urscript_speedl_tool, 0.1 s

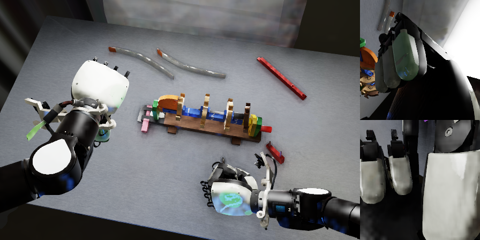R 120 738 169, -3 94 35, 100 0 9, 30, tips 39 102 69, 42 49 77, 24 77 -1, 40 74 -13, 55 71 -26. L -161 561 276, 6 98 16, 25 -17 95, 89, tips 14 -131 84, 17 -18 93, 15 -74 14, 32 -73 3, 49 -72 -7. Camera 750, 0 92 40, 100 0 0

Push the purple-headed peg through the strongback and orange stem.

speedl(in_tool([0.011, -0.008, -0.020, 0.11, 0.10, -0.04]), a=5) # right
rq_move(171) # right
set_thumb([0.000, 0.000, 0.000]) # right
set_index([0.000, 0.000, 0.000]) # right
set_middle([0.000, 0.000, 0.000]) # right
set_ring([0.000, 0.000, 0.000]) # right
set_little([0.000, 0.000, 0.000]) # right
speedl(in_tool([0.000, 0.000, 0.000, 0.00, 0.00, 0.00]), a=5) # left
rq_move(0) # left
set_thumb([0.000, 0.000, 0.000]) # left
set_index([0.000, 0.000, 0.000]) # left
set_middle([0.000, 0.000, 0.000]) # left
set_ring([0.000, 0.000, 0.000]) # left
set_little([0.000, 0.000, 0.000]) # left
